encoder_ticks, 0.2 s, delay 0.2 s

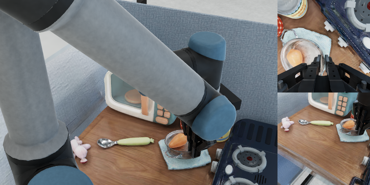R joints -218 -92 138 -135 -90 2, 365 -112 51, 0 0 -100, -64 -77 0, 10. Camera -264 -266 647, 75 36 -56, 44 -90 0
-428,1000,3615,507,1024,2076,10

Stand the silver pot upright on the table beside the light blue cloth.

-425,854,3660,616,1049,1886,0
